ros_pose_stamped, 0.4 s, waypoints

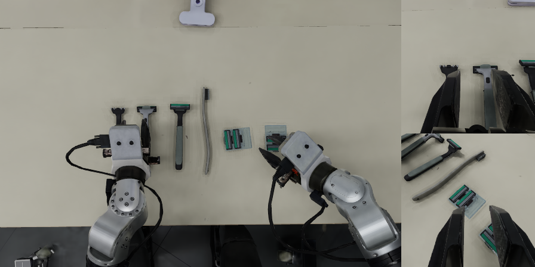R 280 -152 84, 55 64 -54, 75 -66 -2, 24. L 327 93 66, 89 2 -46, 1 -100 -2, 30. Camera 159 -31 852, 19 0 -98, -2 -100 0
right_pose: {position: {x: 0.2800, y: -0.1518, z: 0.0839}, orientation: {x: -0.801, y: -0.360, z: -0.432, w: 0.204}}
right_gripper: {position: 0.0239}
left_pose: {position: {x: 0.3268, y: 0.0932, z: 0.0656}, orientation: {x: -0.853, y: -0.001, z: -0.521, w: 0.009}}
left_gripper: {position: 0.0299}

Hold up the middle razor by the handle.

right_pose: {position: {x: 0.2800, y: -0.1516, z: 0.0841}, orientation: {x: -0.801, y: -0.360, z: -0.433, w: 0.204}}
right_gripper: {position: 0.0237}
left_pose: {position: {x: 0.3283, y: 0.0787, z: 0.0664}, orientation: {x: -0.854, y: -0.001, z: -0.519, w: 0.008}}
left_gripper: {position: 0.0305}
